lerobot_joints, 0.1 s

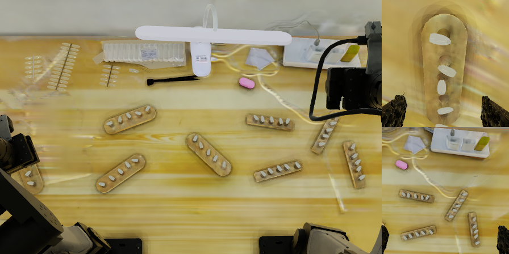R joints -13 77 96 -82 -5 -12, 278 -271 308, 46 0 -89, 1 -100 0, 94. L joints 42 93 57 -53 0 15, 201 409 47, 0 0 -100, 44 -90 0, 65. Camera 1 22 967, 30 0 -96, -1 -100 0
{"right_j1.pos": -12.5, "right_j2.pos": 76.7, "right_j3.pos": 95.8, "right_j4.pos": -82.2, "right_j5.pos": -5.4, "right_j6.pos": -11.7, "right_grip.pos": 100, "left_j1.pos": 41.7, "left_j2.pos": 93.0, "left_j3.pos": 56.8, "left_j4.pos": -53.1, "left_j5.pos": 0.0, "left_j6.pos": 15.3, "left_grip.pos": 69}

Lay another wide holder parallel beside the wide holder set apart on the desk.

{"right_j1.pos": -12.5, "right_j2.pos": 76.7, "right_j3.pos": 95.8, "right_j4.pos": -82.2, "right_j5.pos": -5.4, "right_j6.pos": -11.7, "right_grip.pos": 100, "left_j1.pos": 41.5, "left_j2.pos": 97.2, "left_j3.pos": 53.2, "left_j4.pos": -46.4, "left_j5.pos": -0.2, "left_j6.pos": 15.0, "left_grip.pos": 70}
